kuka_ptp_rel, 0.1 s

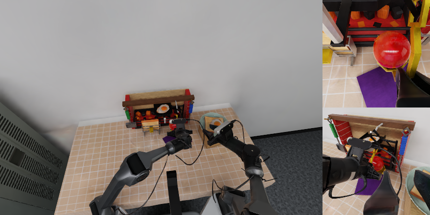R joints -25 54 -31 79 52 -95, 280 -244 265, 82 46 -33, 48 -87 -1, 42. L joints -61 132 -111 51 58 -84, 383 -111 122, 72 -2 -69, -2 -100 0, 7. Camera -121 14 939, 65 -4 -76, -10 -99 -3

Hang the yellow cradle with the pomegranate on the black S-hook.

R: GRIP(41.6)
L: PTP_REL {A1 0.01, A2 -0.13, A3 0.26, A4 0.04, A5 -0.07, A6 -0.08}
L: GRIP(0.0)
